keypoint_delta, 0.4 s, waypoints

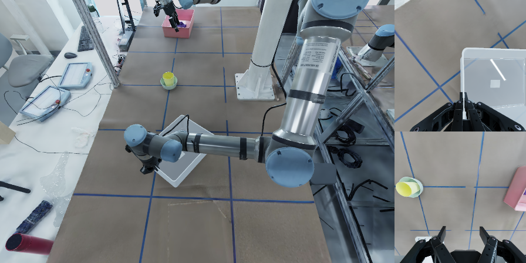R -148 755 1397, 34 94 -1, 4 -1 100, 87. L -209 878 399, 5 100 5, 63 -7 78, 5. Camera 1018, -2 82 57, 100 2 0

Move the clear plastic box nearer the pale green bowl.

R500500500500500495500500504 L555390639496501496503501504
